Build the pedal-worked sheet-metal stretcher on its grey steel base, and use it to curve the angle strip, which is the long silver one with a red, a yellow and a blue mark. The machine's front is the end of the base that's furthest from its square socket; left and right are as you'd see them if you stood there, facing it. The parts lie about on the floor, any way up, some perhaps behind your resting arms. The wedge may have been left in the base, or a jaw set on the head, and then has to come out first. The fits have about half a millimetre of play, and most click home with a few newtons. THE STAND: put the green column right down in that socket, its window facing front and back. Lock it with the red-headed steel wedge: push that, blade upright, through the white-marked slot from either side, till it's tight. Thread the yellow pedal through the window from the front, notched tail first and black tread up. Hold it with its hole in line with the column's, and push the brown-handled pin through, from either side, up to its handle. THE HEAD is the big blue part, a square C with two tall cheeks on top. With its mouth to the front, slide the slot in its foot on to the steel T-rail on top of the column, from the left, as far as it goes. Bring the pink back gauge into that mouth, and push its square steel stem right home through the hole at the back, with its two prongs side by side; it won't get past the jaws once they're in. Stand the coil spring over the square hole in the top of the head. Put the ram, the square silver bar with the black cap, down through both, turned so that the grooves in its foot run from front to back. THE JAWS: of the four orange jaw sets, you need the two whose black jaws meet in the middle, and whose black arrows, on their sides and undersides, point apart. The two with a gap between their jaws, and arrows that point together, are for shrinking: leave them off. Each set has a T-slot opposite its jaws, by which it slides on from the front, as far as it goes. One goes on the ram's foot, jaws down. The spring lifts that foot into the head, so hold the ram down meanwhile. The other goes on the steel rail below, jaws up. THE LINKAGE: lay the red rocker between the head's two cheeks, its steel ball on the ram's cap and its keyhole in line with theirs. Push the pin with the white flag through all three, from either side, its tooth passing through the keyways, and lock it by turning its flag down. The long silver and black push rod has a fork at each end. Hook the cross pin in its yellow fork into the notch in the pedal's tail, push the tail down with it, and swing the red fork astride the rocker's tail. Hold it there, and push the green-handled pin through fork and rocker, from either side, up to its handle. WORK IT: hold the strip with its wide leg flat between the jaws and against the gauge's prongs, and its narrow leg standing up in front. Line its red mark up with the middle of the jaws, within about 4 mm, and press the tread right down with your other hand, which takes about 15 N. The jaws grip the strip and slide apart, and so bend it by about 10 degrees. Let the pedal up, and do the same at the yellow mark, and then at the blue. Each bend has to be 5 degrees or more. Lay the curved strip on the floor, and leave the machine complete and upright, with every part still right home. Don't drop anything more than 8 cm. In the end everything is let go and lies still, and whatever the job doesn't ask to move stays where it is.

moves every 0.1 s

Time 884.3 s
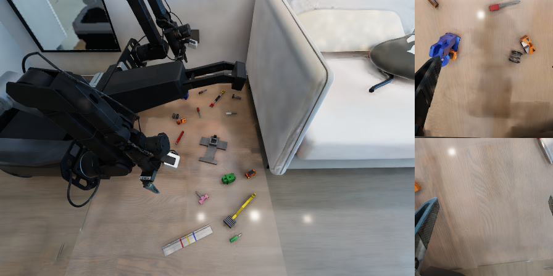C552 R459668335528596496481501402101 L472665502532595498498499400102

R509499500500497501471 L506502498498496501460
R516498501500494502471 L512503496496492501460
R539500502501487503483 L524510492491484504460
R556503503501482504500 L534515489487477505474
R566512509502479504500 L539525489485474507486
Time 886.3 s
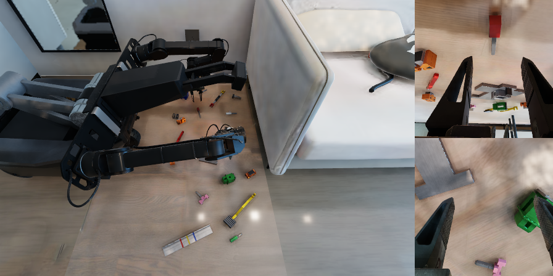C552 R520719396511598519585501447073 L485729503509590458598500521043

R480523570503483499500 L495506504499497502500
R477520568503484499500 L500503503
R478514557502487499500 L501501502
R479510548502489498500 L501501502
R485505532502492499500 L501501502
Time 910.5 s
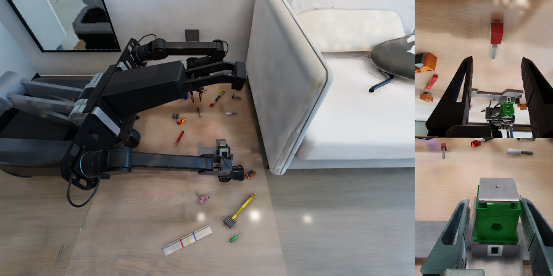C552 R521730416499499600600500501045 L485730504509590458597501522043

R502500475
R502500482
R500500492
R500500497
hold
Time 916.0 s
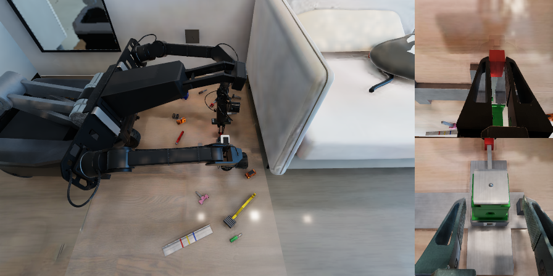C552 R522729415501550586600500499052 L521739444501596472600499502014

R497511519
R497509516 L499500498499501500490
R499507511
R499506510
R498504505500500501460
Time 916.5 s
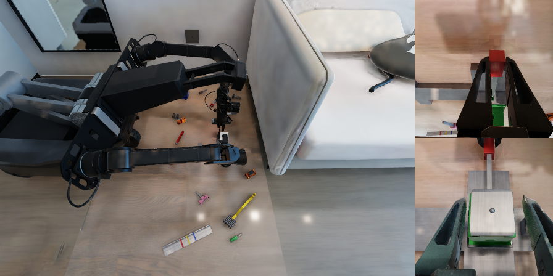C552 R522732421501550587600499499046 L521739444501596472600499501014

R498503502500500501460
R498502500500500500461
R501502500500500499467
R501502500500500499467
R501502500500500500467
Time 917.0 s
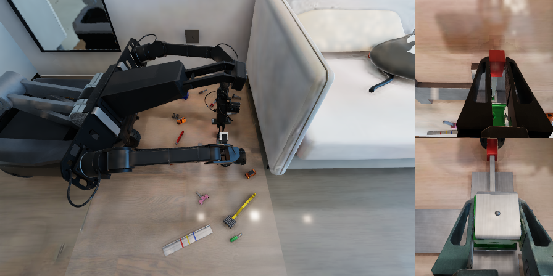C552 R521732421500550587600501500034 L521739443501596471600499501014

R498506498498500500490
R496510496497500501490
R496510496
R496508498
R496508498
R496508498
R496508498
R496508498
R496508498
R496508498
R496508498 L500499500
R496508498
R496508498 L501499500
R496508498 L502498499
R496508498 L501498497
R496508498 L501499495
R496508498 L501499494
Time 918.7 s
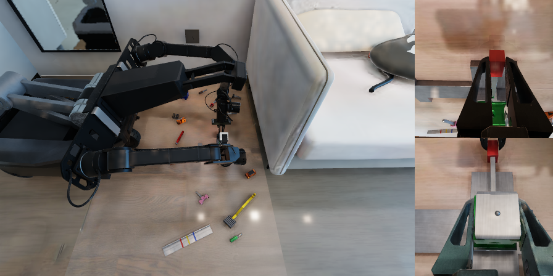C552 R521732421500550587600501500034 L521739442501596471600499501014

R496508498 L500500496
R496508498 L499500496
R496508498 L500500495
R496508498 L500500494499500501490
R496508498 L500500494
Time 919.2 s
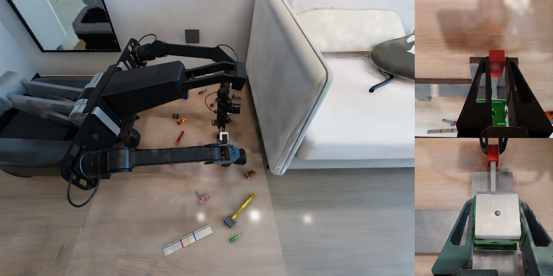C552 R521732421500550587600501500034 L521739441501596471600499500014

R496508498 L500500494
R496508498 L500499493
R496508498 L500499493
R496508498 L500499494
R496508498 L500499495
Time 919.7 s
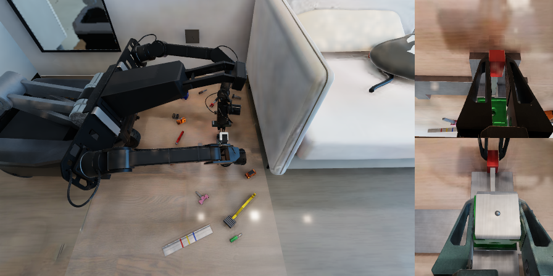C552 R521732421500550587600501500034 L521739439500595470600500500014

R496508498 L500499497
R496508498 L500499498
R496508498 L500499498
R496508498 L501499498
R496508498
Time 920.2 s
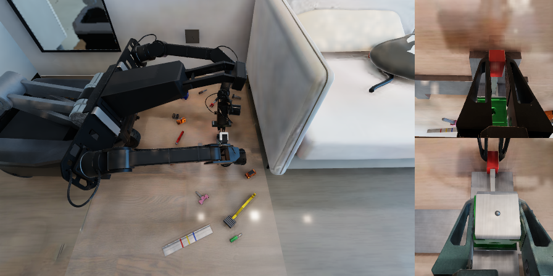C552 R521732421500550587600501500034 L521739438500596471600500500014

R496508498
R496508498
R496508498
R496508498 L500500495
R496508498 L501500491
R496508498 L500500487
R496508498 L500500485
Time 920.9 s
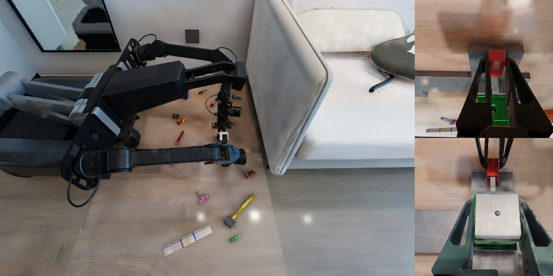C552 R521732421500550587600501500034 L521739435500596471600500500014

R496508498 L500500484
R496508498 L500500484
R494511496497500501490 L501499485
R493513495496500501490 L500498486
R492515493495500502490 L500497488498500499490
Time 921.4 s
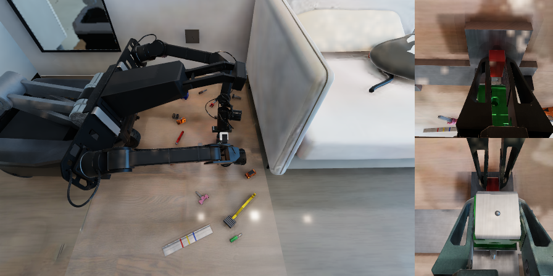C552 R521732421500550587600501500034 L521739429500596471600500500014

R491517492494500502490 L499496489496501500490
R490520490493499503490 L498495487495501500490
R489522489492499503490 L498493484494501500490
R487524487491499503490 L498492481493501500490
R486526486491500504490 L498491478492501500490
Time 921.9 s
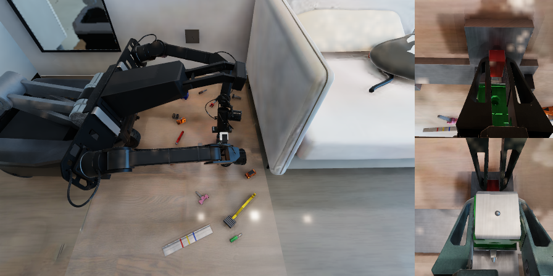C552 R521732421500550587600501500034 L521739428501596471600500500014

R486526486491500504490 L498489475491501500490
R487525486491500504490 L497488472490501500490
R487525486491500504490 L497487469489501500490
R487525486491500504490 L497485466488501500490
R486525487491499504490 L496484465487501500490
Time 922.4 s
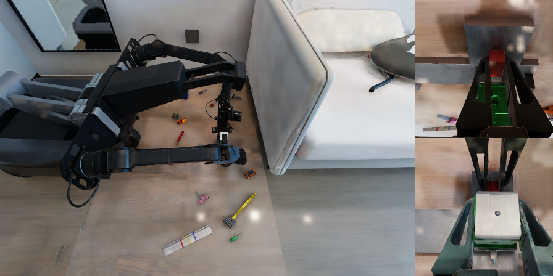C552 R521732421500551586600501500034 L521739427501595470600499500014

R486525488491499504490 L496484464487501500490
R486525488491499504490 L496484465487501500490
R486525488492500504490 L496484466487502500490
R485525489492500504490 L495484467488502501490
R485525489492500504490 L495484467488501501490
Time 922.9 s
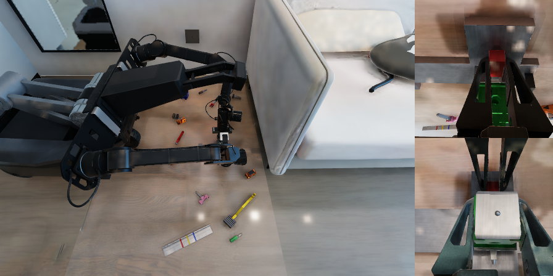C552 R522732420500551586600500500034 L522739427501595470600499500014

R485525489492500504490 L495484467488501500490
R485525489492499504490 L495484467488501500490
R485525489492499504490 L495484467488502500490
R485525490492499504490 L495484467488502500490
R485525490492500504490 L495484468488501501490
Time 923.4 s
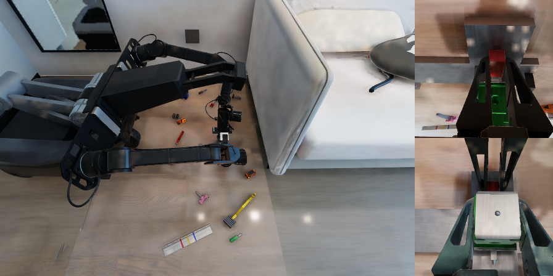C552 R522732420500551586600501500034 L522739426501595470600499501014

R485525490492500504490 L495484468488501501490
R487522491493500503490 L495485471489502500490
R488519492494500503490 L496487474490502500490
R491515494495500502490 L496491481493501500490
R494511496497499502490 L497494488495501501490
R496507498498499501490 L497497493497501501490
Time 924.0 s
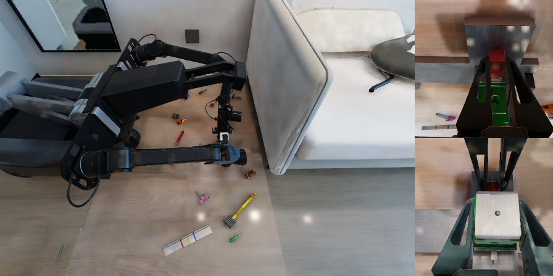C552 R522732420500551586600501500034 L522739426501595469600499501014

R498503499499500500490 L498499498499501500490
R498501500 L498500499500501500490
R500500501500500500490 L499501500
R500500500500500500516 L499500500500500500514
R499501499500500500516 L498500500500501500512
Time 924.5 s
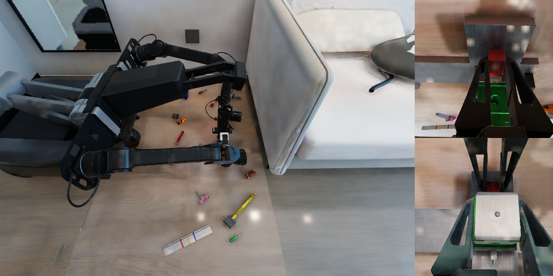C552 R522732420500551586600500500041 L522739426501595469600499501020

R499501499500500501514 L499500500500501500509
R498501500 L499501502
R497501500 L499502502
R497501500 L499502502
R498500500 L500501502
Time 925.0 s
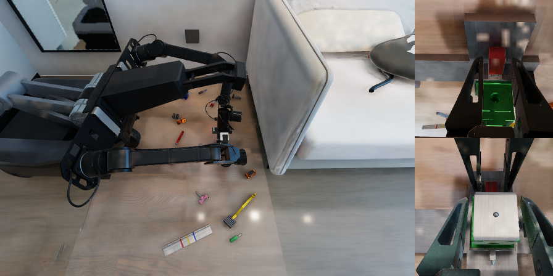C552 R522732420500551586600500499048 L522739426501595469600499501025

R499497496 L499497503
R500495491 L499492504
R500489482 L499483507
R503484474 L503474508
R504486476 L502477506
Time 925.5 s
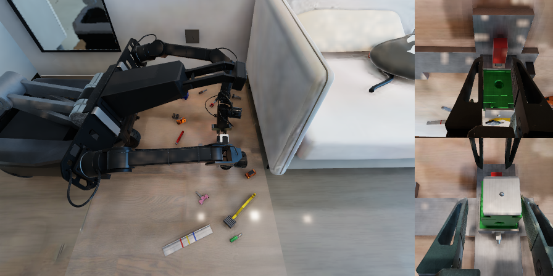C552 R521729414499551586600502500048 L521733428500595469600500499025

R504490482 L502483505
R501495491 L500492503
R500498497 L499497501
hold
hold
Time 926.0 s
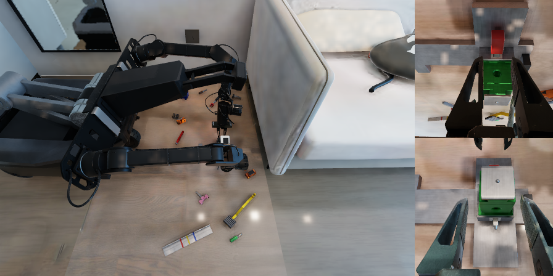C552 R521727411499551586600502500048 L521730429500595469600499499025

hold
hold
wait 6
R502502491497501501490
R504504482494502502490
R510507460486506505494
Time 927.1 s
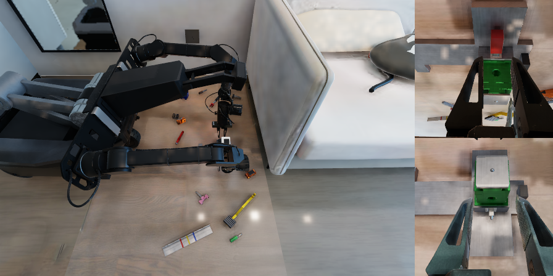C552 R522728406501556583600503497039 L521730429501595469600499499025

R512509444480510507500
R513506432477512507500
R511503429477513508500
R511504428478515508500
R511505428478516508500
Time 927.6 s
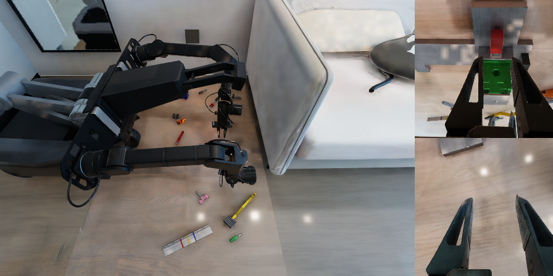C552 R529730374508582556595511472039 L521730429501595469600499499025

R511506429479519508500
R512506429480521508500
R511503430481521506500
R511500430481521505500
R510496441484518503500
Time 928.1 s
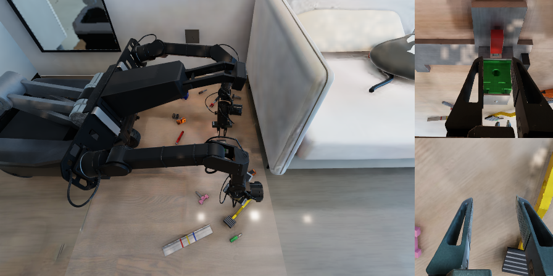C552 R533732341511596524578507437039 L521730429501595469600499499025

R509494451486515502500
R505495468491510501500
R503496479494506500500
R501499490497503500500
R501500495
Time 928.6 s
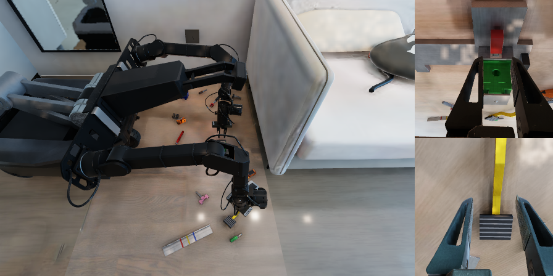C552 R535730329512599512569500428039 L521730429501595469600499499025

R500500498
R500500498
R500500498
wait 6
R500506500
R502510500
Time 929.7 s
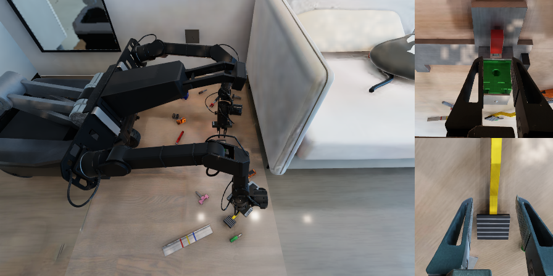C552 R536731329513599511569499427039 L521730429501595469600499499025

R504520501
R504528502
R503527502
R501522504
R501515504
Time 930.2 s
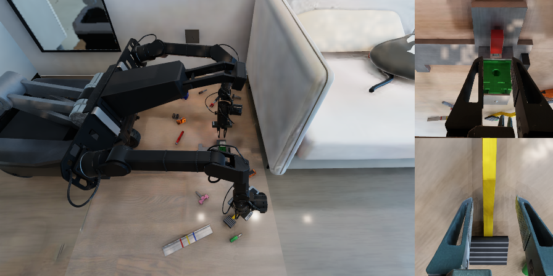C552 R537741328512599510569499427039 L521730429501595469600499499025

R502510504
R500506503500500500461
R500503503500500501461
R499501503501500501476
R500501503501500500491
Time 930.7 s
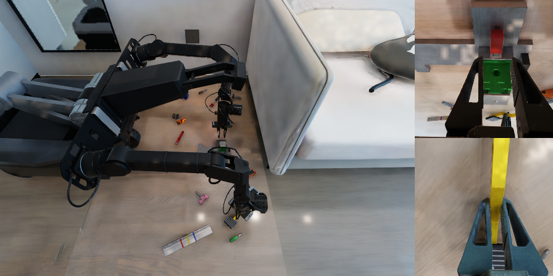C552 R538743328512599510568499427010 L521730429501595469600499499025

R499501503501500500491
R499501503500500500491
R499501502
R499501502
hold
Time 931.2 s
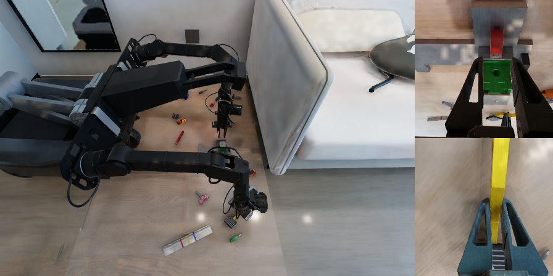C552 R538743328512599510568499427010 L521730429501595469600499500025

hold
hold
hold
R499494501 L499502508501502500519
R499487501 L498505516502504499519
R491475499 L495510537504510498511
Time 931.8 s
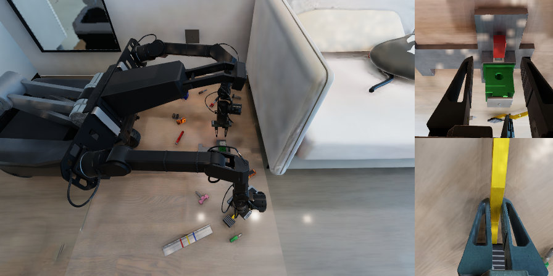C552 R535741330511599510568500427010 L520730432500595470600499495042

R488463497500501500491 L493515555505514497500
R466466495499503500491 L490514568507516498500
R447474492498504501491 L488510570507517498500
R428478494498504504491 L485504570507518498500
R425477496498504505491 L482500571507518498500
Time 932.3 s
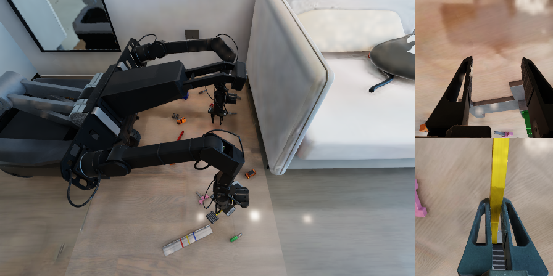C552 R514729329509599509565501424010 L515735463497598479593495464043

R436477505498506503491 L478495570507518499500
R447480513498507502491 L477491569507518499500
R462496531498510502491 L475486565507517500500
R474510545499512501491 L473483564506517500500
R485515562501513499491 L474489563505516501500
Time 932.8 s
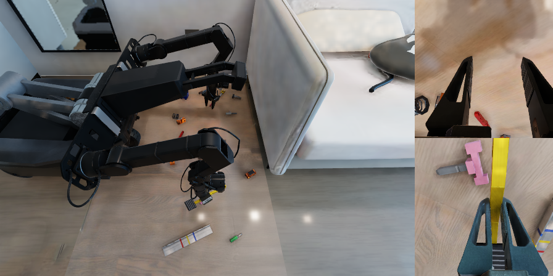C552 R494726342508600503549499413010 L504730494493599489576498435043

R485513569500514499491 L476496565505514501500
R485503574501514498491 L481505567503511501500
R485495574502515497491 L481511569502509502500
R482484571503515497491 L480510570502507502500
R482477569503515496491 L482505569502506500500
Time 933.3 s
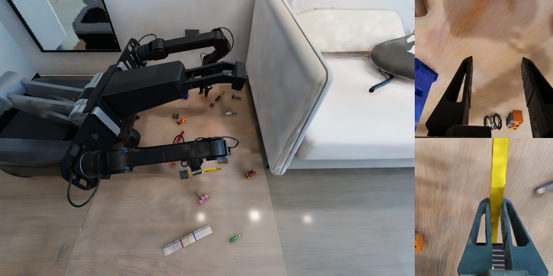C552 R487725375513599499522497402010 L495731524491599492563500422043

R480473563503514495491 L487499559502505498500
R481473559503513495491 L488497549502504499500
R487491556502510496491 L492497532
R495509556502507496491 L495498522501501499500
R503532552501505495491 L498499510
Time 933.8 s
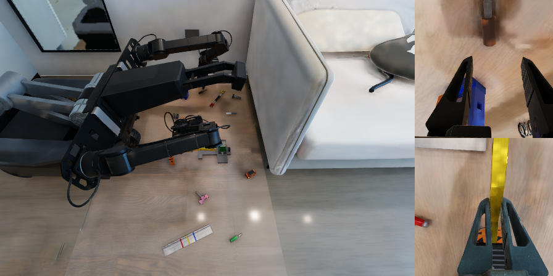C552 R480721403520598500504499400010 L491730540492600494559500419043

R506547547499504495491 L498500506
R511543533499503497491 L499500502
R516534518499502498491 L499500502
R519518506 L500500502
R517510501 L500501502
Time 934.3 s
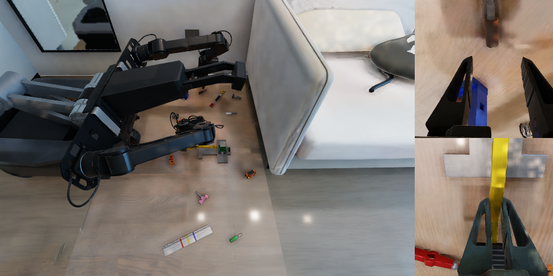C552 R484736416524597499501499400010 L491730541492600494558499419043

R510504498 L499501502
R506502498
R505501498
R505501498
R505501498
R505501498
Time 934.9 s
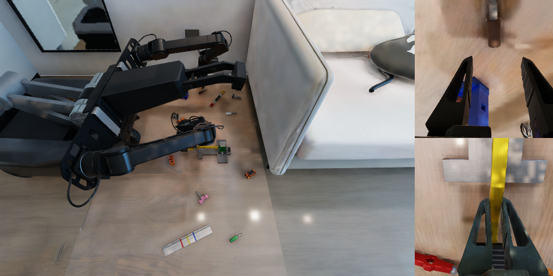C552 R485736416523597499501498400010 L491730541492600494558500419043

R504501498
R503500499
hold
hold
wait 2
L499503499500498500500
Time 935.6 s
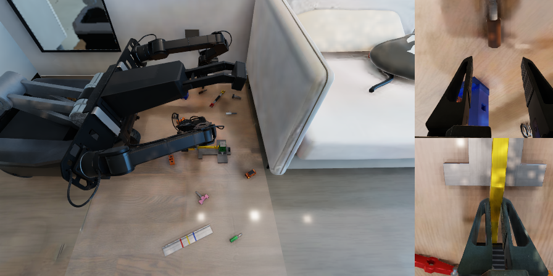C552 R486736416524597499501499400010 L491730542493600494558499419043

L498507499500496500500
L496513498500494500500
L495518497500494501500
L496519496500496501500
L498518496
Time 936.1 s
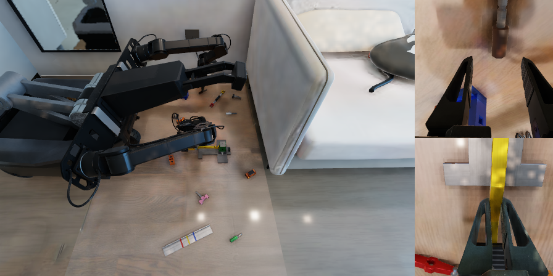C552 R486736416524597499501499400010 L490736542493600494564500423043

L499517496
L499517497
L499513497
L499509497
L500505498500500500460
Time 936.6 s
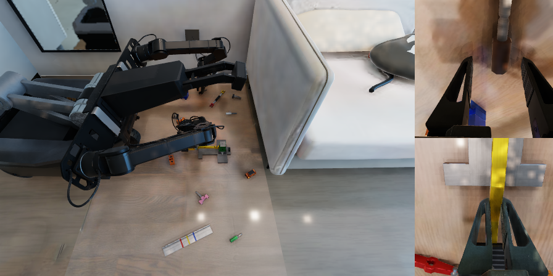C552 R486736416524597499501499400010 L489742541493600494564500423036

L500503498500500500460
L500501498500500500472
L500501498500500500487
L500501498500500500487
L500501498500500500487
L500501498
L500501498
L500501498
L500501498
hold
L500501498
L500501498
hold
L500494498
L500487498
L504477493499505500490
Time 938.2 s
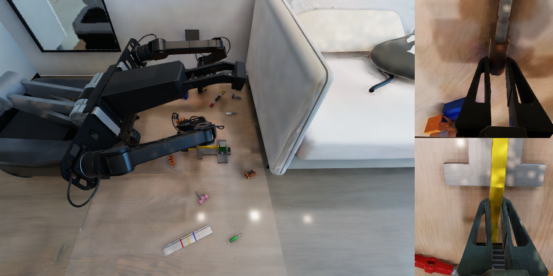C552 R486736416524597499501499400010 L489740540493600494563500422015

L509470488499510500490
L519478474500520500490
L525490463500529500490
L529495451497534500490
L531492450497535500490
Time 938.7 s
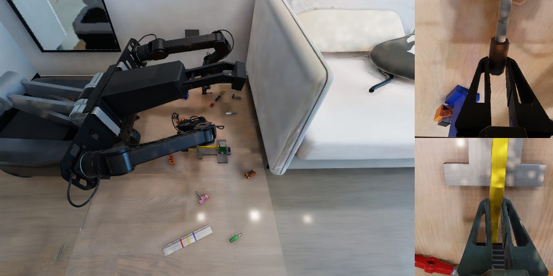C552 R486736416524597499501499400010 L497733526488599498523500403015

L530492453497536499490
L529495455497537498490
L524499461498535499490
L521502464498533500490
L521504466498533500490
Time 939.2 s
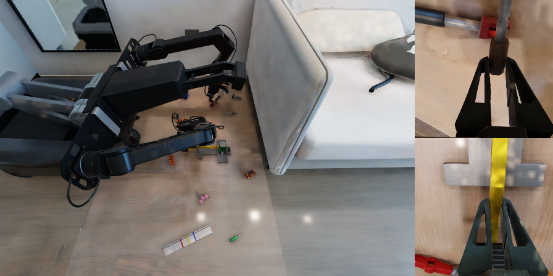C552 R486736416524597499501499400010 L508733508488599503461498408015

L520506466498534499490
L520505465498535499490
L517504464499535500490
L517501463499534501490
L518498462499534501490
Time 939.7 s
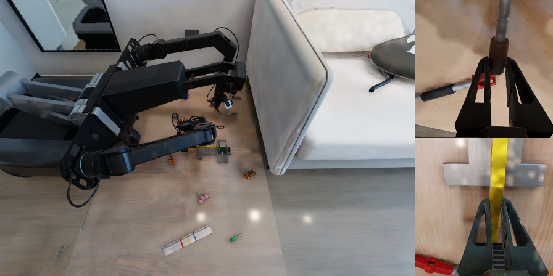C552 R486736416524597499501499400010 L517735492492599508414497449015

L518496462499534500490
L517494461499533500490
L513498467500528500490
L511503472500523500490
L506513483500513500490
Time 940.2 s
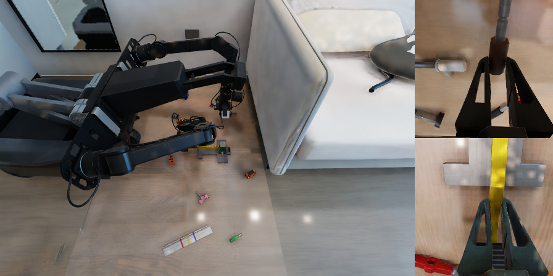C552 R486736416524597499501499400010 L524734477497599512400498496015

L502521491500505501490
L499519498
L499513500
L500505502
L502501502
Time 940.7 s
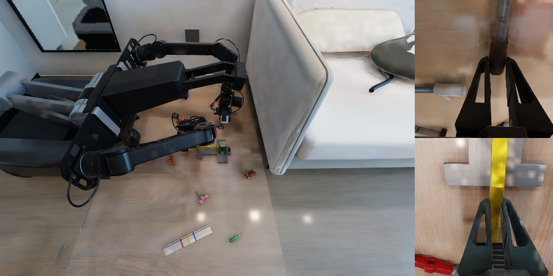C552 R486736416524597499501499400010 L524740475497599512400497499015

L501500502
hold
hold
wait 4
L501501499497500499490
L500501499495499499490
